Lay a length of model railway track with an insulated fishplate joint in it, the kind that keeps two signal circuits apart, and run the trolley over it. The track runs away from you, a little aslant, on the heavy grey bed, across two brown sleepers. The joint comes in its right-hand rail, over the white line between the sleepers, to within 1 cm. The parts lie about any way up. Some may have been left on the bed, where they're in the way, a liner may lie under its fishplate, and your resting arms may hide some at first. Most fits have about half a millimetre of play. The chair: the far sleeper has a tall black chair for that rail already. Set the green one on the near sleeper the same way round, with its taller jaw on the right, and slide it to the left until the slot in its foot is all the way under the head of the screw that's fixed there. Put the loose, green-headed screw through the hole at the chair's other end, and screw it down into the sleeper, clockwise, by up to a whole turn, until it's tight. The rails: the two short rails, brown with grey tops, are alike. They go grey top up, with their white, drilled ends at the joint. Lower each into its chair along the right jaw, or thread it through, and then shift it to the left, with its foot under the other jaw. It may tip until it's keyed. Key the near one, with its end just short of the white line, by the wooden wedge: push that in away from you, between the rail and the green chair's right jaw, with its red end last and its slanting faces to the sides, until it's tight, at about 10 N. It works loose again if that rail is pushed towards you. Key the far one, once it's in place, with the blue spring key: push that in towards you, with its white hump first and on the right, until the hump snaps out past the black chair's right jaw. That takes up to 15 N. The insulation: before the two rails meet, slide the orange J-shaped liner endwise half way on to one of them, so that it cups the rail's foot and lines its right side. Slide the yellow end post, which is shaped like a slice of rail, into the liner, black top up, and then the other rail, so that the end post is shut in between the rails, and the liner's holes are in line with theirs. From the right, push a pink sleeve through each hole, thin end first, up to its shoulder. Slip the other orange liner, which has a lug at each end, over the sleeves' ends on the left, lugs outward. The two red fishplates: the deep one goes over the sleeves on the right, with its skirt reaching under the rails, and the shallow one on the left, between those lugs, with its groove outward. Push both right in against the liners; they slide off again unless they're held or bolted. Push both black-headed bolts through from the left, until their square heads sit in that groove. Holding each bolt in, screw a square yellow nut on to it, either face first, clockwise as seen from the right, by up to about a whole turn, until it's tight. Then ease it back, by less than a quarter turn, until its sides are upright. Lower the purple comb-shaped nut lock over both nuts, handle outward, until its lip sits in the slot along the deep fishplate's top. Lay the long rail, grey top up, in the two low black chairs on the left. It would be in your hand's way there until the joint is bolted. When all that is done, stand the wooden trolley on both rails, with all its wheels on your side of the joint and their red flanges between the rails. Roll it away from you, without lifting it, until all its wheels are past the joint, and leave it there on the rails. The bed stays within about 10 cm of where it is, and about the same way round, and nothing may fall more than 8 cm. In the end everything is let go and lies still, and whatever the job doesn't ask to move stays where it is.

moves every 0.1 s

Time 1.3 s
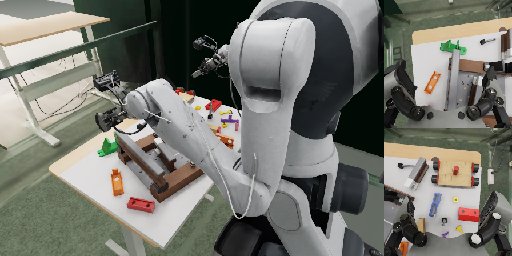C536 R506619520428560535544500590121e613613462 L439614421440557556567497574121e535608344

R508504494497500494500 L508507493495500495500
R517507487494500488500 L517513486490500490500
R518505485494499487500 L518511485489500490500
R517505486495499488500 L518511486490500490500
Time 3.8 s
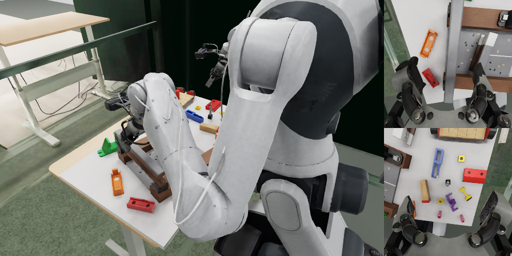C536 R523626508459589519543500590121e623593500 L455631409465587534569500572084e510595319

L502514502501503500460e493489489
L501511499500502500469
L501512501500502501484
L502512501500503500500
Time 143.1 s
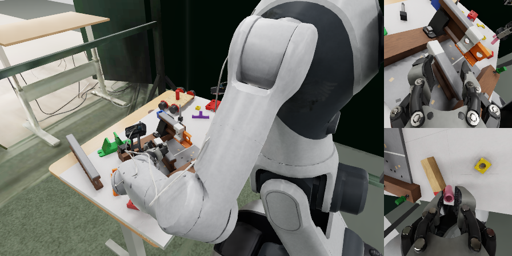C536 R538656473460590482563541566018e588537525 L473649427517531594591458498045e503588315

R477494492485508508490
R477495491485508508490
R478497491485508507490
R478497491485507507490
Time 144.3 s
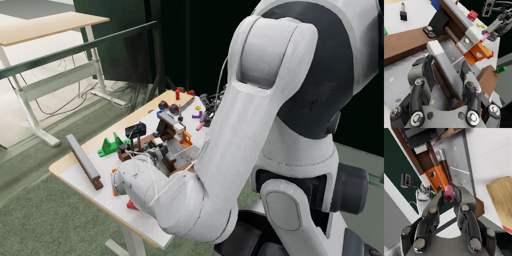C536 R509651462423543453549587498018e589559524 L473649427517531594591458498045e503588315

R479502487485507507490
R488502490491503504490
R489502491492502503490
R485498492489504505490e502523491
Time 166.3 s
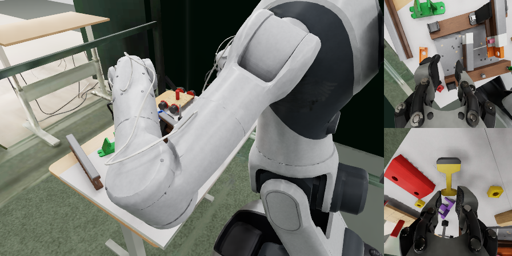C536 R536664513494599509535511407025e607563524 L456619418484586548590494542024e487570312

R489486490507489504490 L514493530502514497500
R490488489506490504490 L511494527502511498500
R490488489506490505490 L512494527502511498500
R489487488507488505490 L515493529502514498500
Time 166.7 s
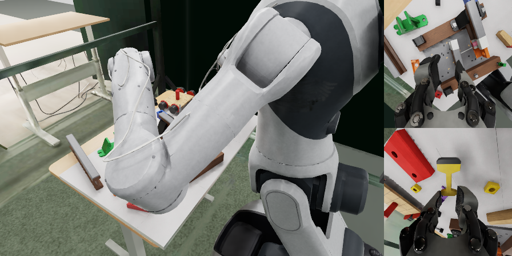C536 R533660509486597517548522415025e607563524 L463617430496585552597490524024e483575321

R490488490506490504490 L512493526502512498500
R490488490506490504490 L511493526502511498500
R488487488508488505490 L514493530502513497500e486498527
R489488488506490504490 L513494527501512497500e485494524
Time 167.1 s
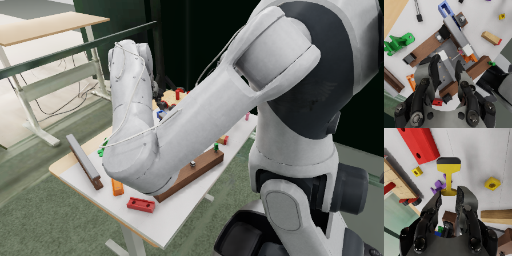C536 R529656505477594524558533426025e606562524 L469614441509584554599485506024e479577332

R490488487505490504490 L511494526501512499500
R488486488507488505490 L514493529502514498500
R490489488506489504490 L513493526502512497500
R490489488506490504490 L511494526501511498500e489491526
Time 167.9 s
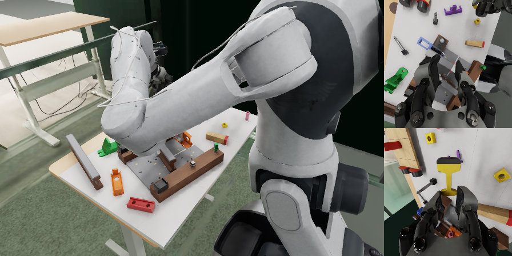C536 R522647497458585532572553455025e604563524 L480611462532580550594481472024e473574354

R490489488506489504490 L514513522501506499500e498495521
R490487487507489504490 L506506510e495490508
R487484484509486506490 L498501501
R485483482509484506490 L498500499
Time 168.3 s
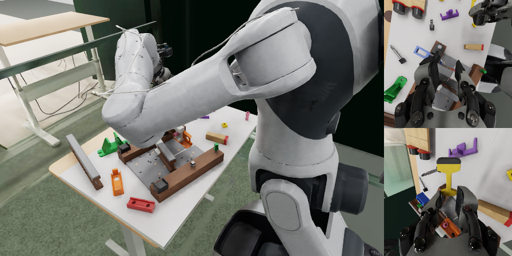C536 R518642491446578533574562475025e602563524 L483613466534580549593480468024e472572358

R487484483510484506490 L499501500
R485483483510484506490
R487484482509484505490 Le496492499
R484484483510484507490 Le495491498
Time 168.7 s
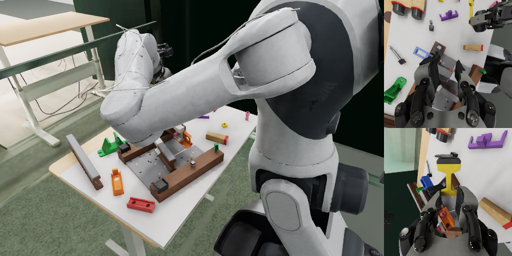C536 R513636485433568530571570502025e599562524 L484613467535580550592480468024e471571358

R485486483510484507490 L497501498
R484489483510485506490 L498500499
R483489484510485506490
R479491482513489507490
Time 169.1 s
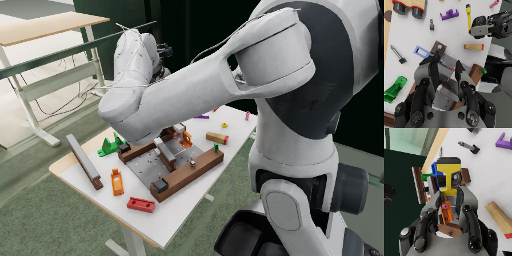C536 R506631478421556525562574528025e594563523 L483614466534580549593480468024e471570358

R476491482516494508490
R474495476516494508490
R473498475516495509490e468528480 Le497493499
R474500477514495508490e476529479 Le496493499
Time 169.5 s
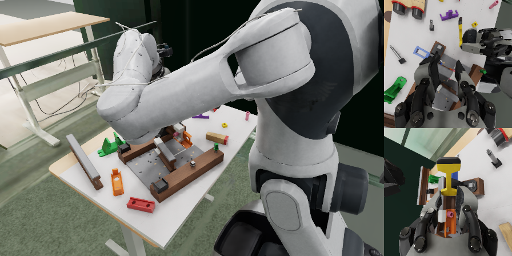C536 R496629471413539531550571550025e581571517 L483613466535580550593480468024e470569358

R478502480511496506490 L498501499
R481500486510497506490
R489499491505498503490
R492500492504499502490e504515492
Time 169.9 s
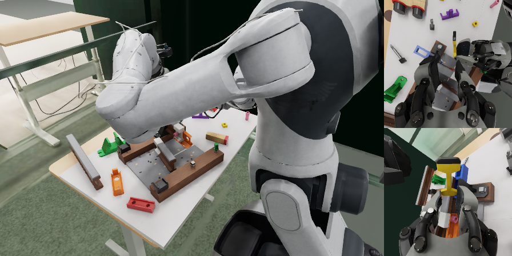C536 R490629467410530532544567560025e575577512 L483614466534580549593480468024e470568358

R490499493505499503490e506519491
R492502494504499502490
R492500494504499502490
R492498494504499503490e503512493
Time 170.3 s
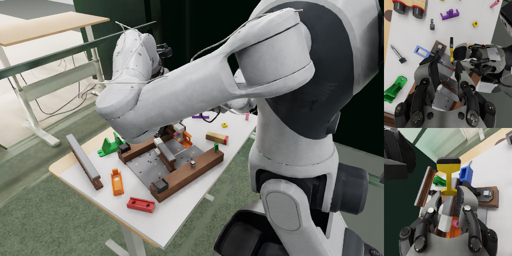C536 R487629464409525532540564565025e576582509 L483614466534580549593480468024e470568358

R492499494504499503490e507514493
R494501497502500501490
R493499496502499502490
R495497497
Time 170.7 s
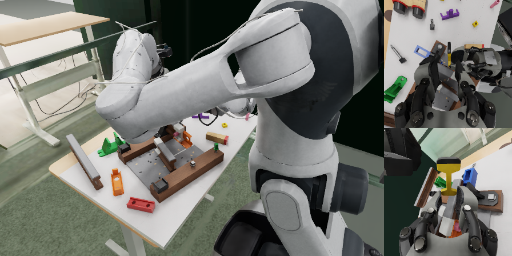C536 R485630463408521533538563568025e577585507 L483614466534580549593480468024e470568358

R498499498e504505497
R499499498e505505498
hold
R498499501
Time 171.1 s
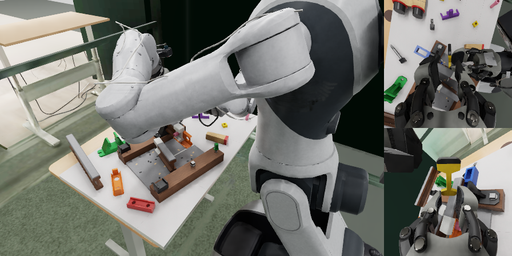C536 R485630462408521532538563568025e578586506 L483614466534580549593480468024e470568358

R498498501
R498498501
R498498501
R498498501
R498498501
R498498501
R499498500
R499498500
hold
L504506504
L506512507499501499500
L508513507
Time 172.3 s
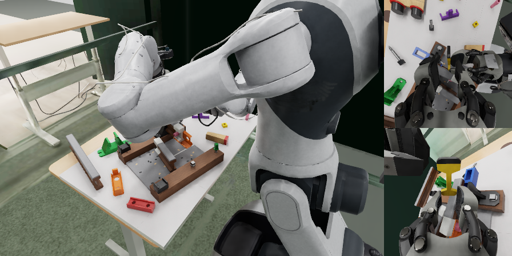C536 R484630463408521532538563568025e578586506 L484616468535580549592479468024e470569359

L506510506
L505508505
L504508504
L503505502
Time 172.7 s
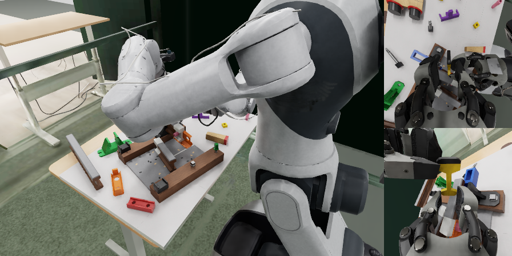C536 R484629463408521532538563568025e578586506 L485619470535580549592479468024e471570361

L504505502
L504505504
L504507504
L503506503
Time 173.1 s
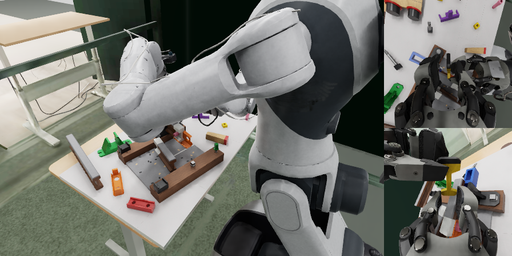C536 R484629463408521532538563568025e578586506 L486621471535580549592479467024e472571362

L503504502
L502501501
L501500500500500499476
L501501500500500499476
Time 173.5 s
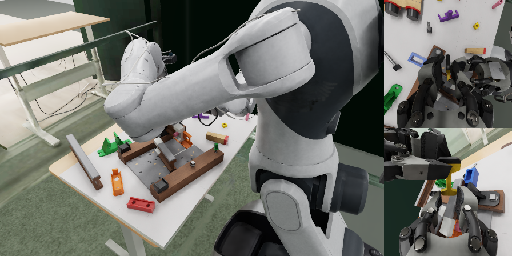C536 R484629463408521532538563568025e578586506 L487622471536580548592478467009e472571363

L500501500500500500489
L500500500500500500495
L500500500500500500495
L500500500500500500495
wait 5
L500500500
R500500500500500500514 L500500500
R500500500500500500513 L500501500
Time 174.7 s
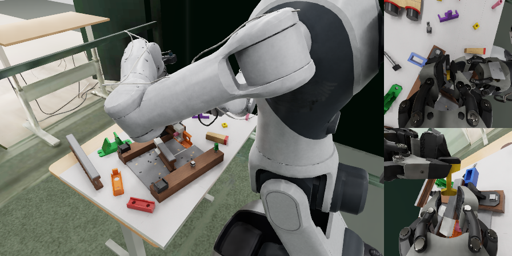C536 R484629463408521532538563568031e578586506 L487622471536580548592478467006e472571363

R500500500500500500511
hold
hold
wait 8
R512497496
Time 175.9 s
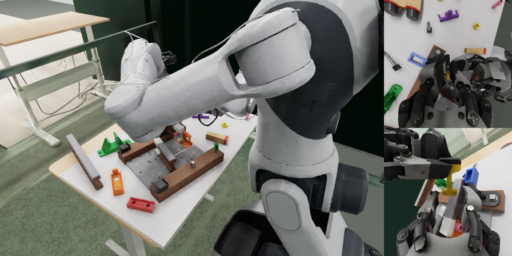C536 R485629462407520532537563568037e579587506 L487622471536580548592478467006e472571363

R524495492
R529497494498502498508
R527498499495504498508e533515498
R517497509489507498505e536516497
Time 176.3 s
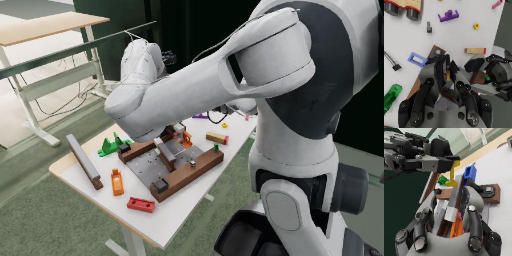C536 R494625461409522534540566563044e586589507 L487622471536580548592478467006e472571363

R512501519484511496500
R507496522484512497500
R506494521485512498500e523508496
R505495519486510498500e524510493 L501491488499502501495
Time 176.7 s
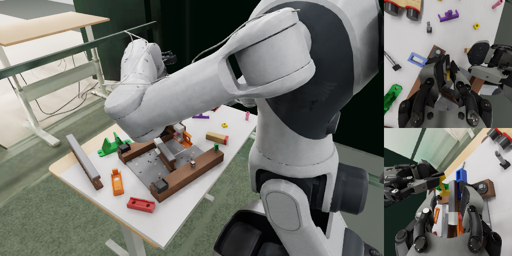C536 R496623469416533542550577540044e595592506 L487622470536580548592478467006e472571362

R506499516487509497500 L503483475498504502495
R506498515489508498500 L500479472498504504495
R505497514490508499500 L501479471498504504495
R505497515490508498500e516509491 L502480470498505503495
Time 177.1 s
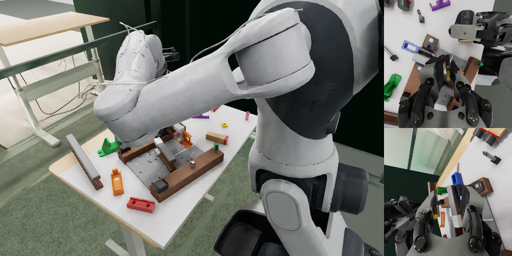C536 R497621475421542545555581521044e600594505 L489615458536583542590480461006e469567354

R504497514490508498500e517511488 L501481471498505503495
R506500512488509498500 L503484470501505502495
R505498510488508498500 L506487468504506500495e499485464
R504496510489508499500 L506491468504505499495e501486464
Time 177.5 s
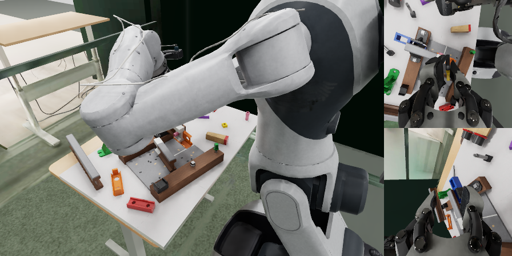C536 R499620480428552547559581501044e604597501 L491608446539582541587482454006e469563342

R504497507489508499500e509512484 L507495467506505498495
R505499503488507499500e510516479 L510497466509506496495
R506501500488507499500 L509500468507506496495
R505500499486507501500 L509508470509507495495
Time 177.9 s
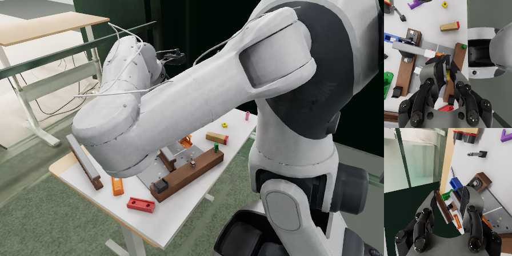C536 R500619482433560544558579481044e607601496 L495607433548574547580484443006e473561327

R505500497483508502500 L511514471512508493495
R506500495483508502500e510511480 L509526478512505492495
R506500493482508503500e511513477 L507532488513504492495
R507503490482507502500 L505536496512503492495
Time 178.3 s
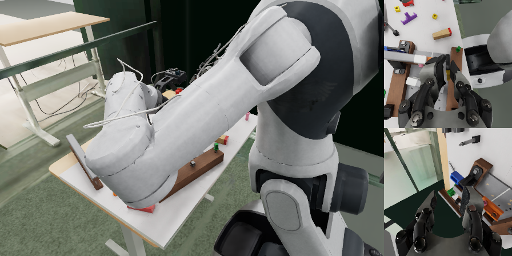C536 R502618480435567536551574456044e609604490 L499617427560557555573489433006e479565318

R507502491485506502500 L503536504511502492495
R506502493489505501500 L503533503508503495495
R505503492489505501500e507507482 L502533504508503495495
R505502491487506502500e508508480 L503533506510503494495
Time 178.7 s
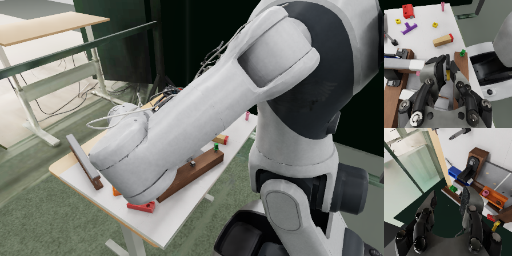C536 R504618478436571529545566440044e612607484 L500630429567542560569493428006e478569323

R505503490487505501500 L503534504508503495495
R504503491487505501500 L503533506508502495495e498517526
R504503491487506502500 L502534507510502494495e496516533
R504503492488505502500 L502533504508504495495
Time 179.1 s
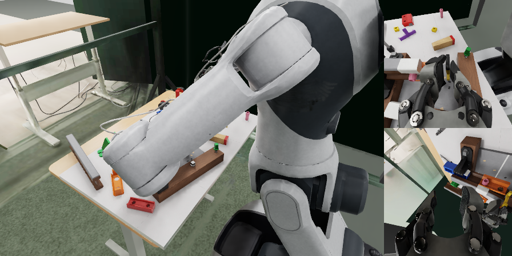C536 R505619474435573521538555425044e615608479 L501643431573527563565498424006e479577333

R506506482486503502500 L500519503503502498495
R508509474483503502500 L499506502
R508515467484500502500 L498500501
R505518466487498502500 Le493492504
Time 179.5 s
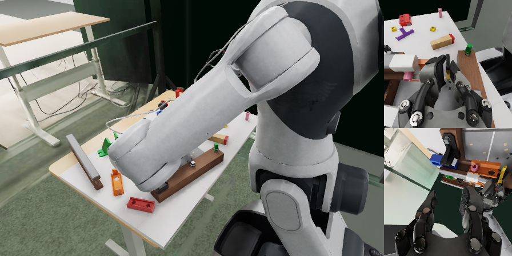C536 R507622464432573506534539414044e620609474 L501646432574525563565499424006e479579337

R506520465488498501500 Le491490505
R505515476492499500500 L499501498
R505515476492498501500 L499501498
R503517470490498502500
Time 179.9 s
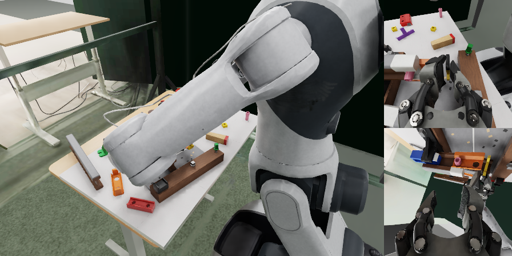C536 R507627453429570495534528410044e626608470 L501646432574526562565499424006e477577339

R507521467489498501500
R505515475492498500500 Le495493503
R505514479494498500500 Le494492504
R503511480493498501500
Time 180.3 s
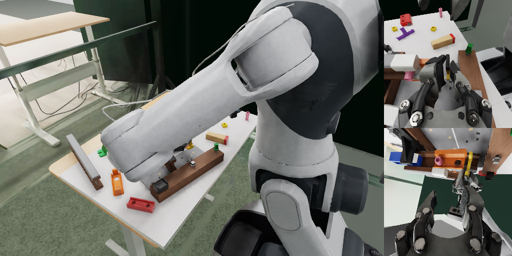C536 R508632444427567486536519409044e630607467 L501646432574526562565499424006e475575340

R505512481494498500500
R504509485495499500500
R503508487496499500500
R503507489496499500500 Le496494504
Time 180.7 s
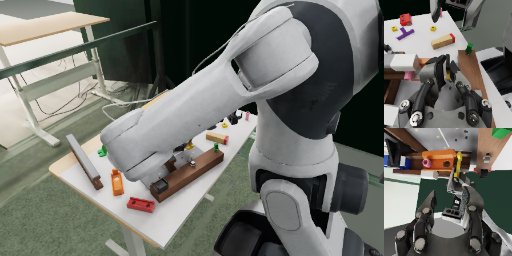C536 R509635439427565481537514408044e631606466 L501646432574526563565499424006e475575340

R503506490497499499500 Le495493504
R503506491497500499500
R502505491
R502505491497499500500
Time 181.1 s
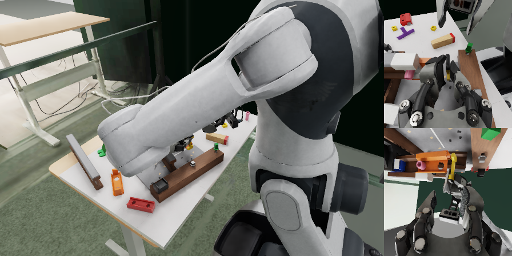C536 R509636436427564478537511408044e632606465 L501646431574526562565499424006e474573341

R502504492
R503504496
R502503497 Le497497503
R502502498 Le497497503
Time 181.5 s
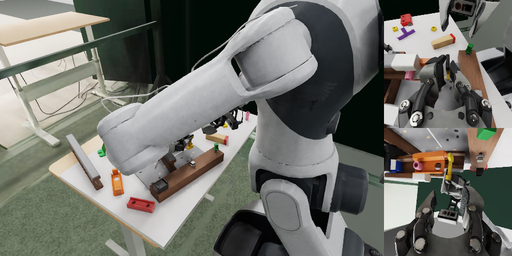C536 R509637435427564477537510408044e632606465 L501646432574526563565499424006e474573341

R502502498
R502502498
R502501498
R502501498
R501501498
R501501498
R501501498
R501501499
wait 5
L501500503500499500508
L502501506
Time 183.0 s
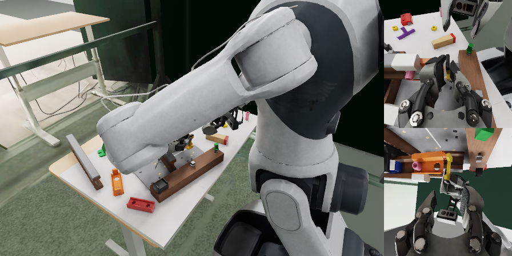C536 R509637435427564477538510408044e632606464 L501646432573526563565499424006e473573342

L501500505
L499500504
L497501502
hold
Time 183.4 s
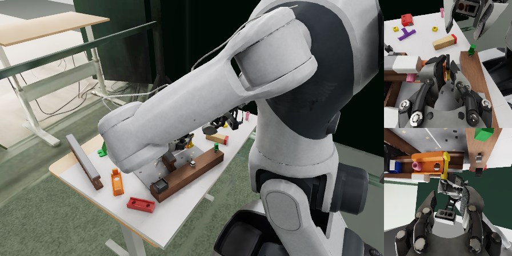C536 R509637435427564477538510408044e632606464 L501646434573526563565499424006e473573343

hold
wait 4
L499500501
L498500502
L497500503
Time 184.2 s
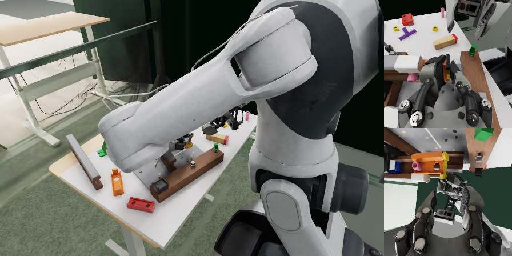C536 R509637435427564477538510408044e632606464 L500646434573526563565499424006e473573343

L497499504
L497499504
L497500503e496495508
L498499502e496495506
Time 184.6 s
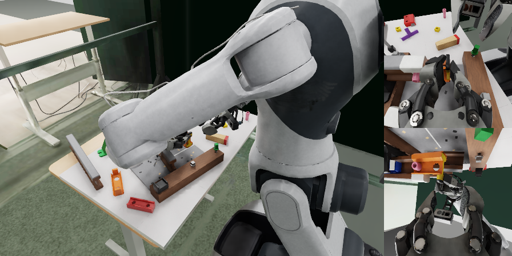C536 R509637435427564477538510408044e632606464 L499646436573525563566499425006e473573345

hold
hold
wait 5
L497500503
L495500505500499500500
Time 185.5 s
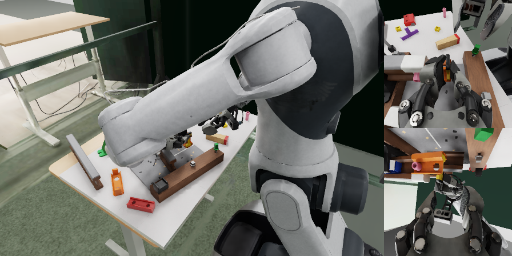C536 R509637435427564477538510408044e632606464 L499646436573526563566499425006e472572346

L495500505
L496500505
L495499507
L495499507
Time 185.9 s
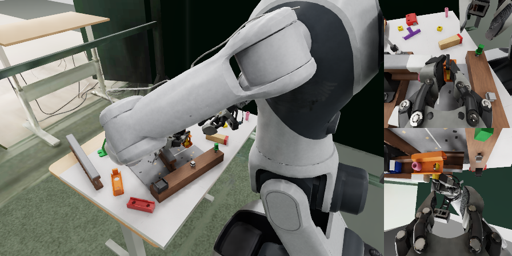C536 R509637435427564477538510408044e632606464 L497646438573526563566499425006e472573348

L496499504
L498499502e498497505
Le498497504
hold
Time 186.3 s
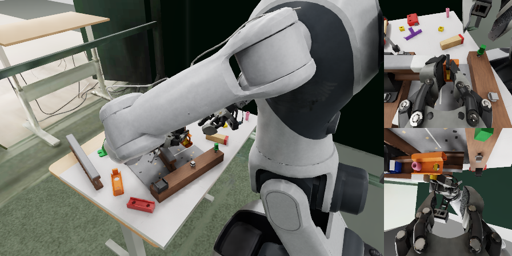C536 R509637435427564477538510408044e632606464 L497646439573526563566499425006e472572349

hold
hold
hold
L500500500501500500514
L500500500501500500510
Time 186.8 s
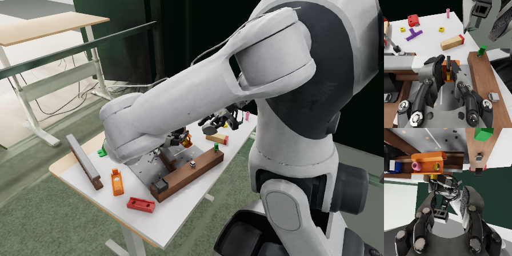C536 R509637435427564477538510408044e632606464 L496646439573525564566499425013e472572350

L501501499500500500505
hold
hold
hold
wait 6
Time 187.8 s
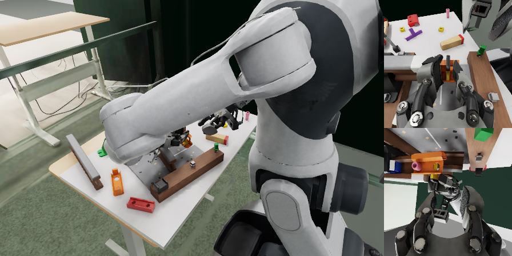C536 R509637435427564477538510408044e632606465 L497646439573525564566499425016e472572349

R503500499504493497485 L494498496
R506501499508487495485 L489496491
R502496502510486496490 L479495487498498500507
R503497501510485495500 L473494486497497500507
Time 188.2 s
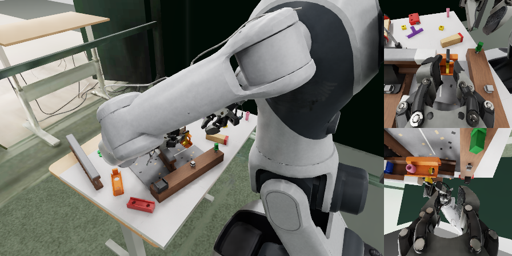C536 R513639433438573471555515418030e627607469 L492644435572526564567498426020e471570347

R502496501509485495500 L471497493492492501505
R502496502509485495500 L472501502488487502500
R501496501510485496500 L475498507489486502500
R500497500510485496500 L475498507489486502500e494483490
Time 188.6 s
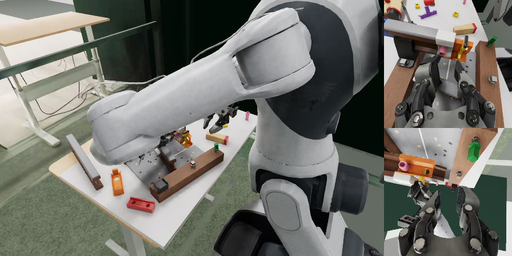C536 R515639433452582469574519435030e618609475 L480645435558539571580488441023e470566341

R501498499509485495500 L475498507488486502500e494482493
R501498500509485495500e467496526 L476501505487487502500
R501498500509485495500e465492531 L476500506488487501500
R502501505511485496500 L476499507488487502500
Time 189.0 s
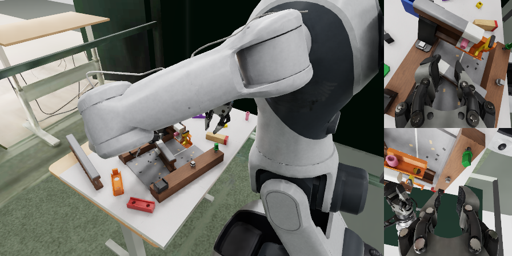C536 R518639432467590471588518456030e605607484 L470647438542554573590481462023e468560339

R502502503511485496500 L475499507488487502500
R503504500510485495500e452470549 L476499506488487502500
R502505506512484495500 L476500506488486502500
R502506507512484495500 L477499507488486502500
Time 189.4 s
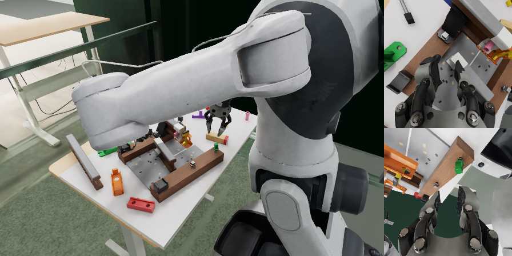C536 R521642432482596478597513479030e589598498 L459648439525569568597478487023e467556339

R501506504511484495500 L477500507488487502500
R501505503511484495500e455467516 L477499508488488501500
R501504502511484496500e456467510 L476499509488487501500
R501505502510484496500 L474498510489486503500
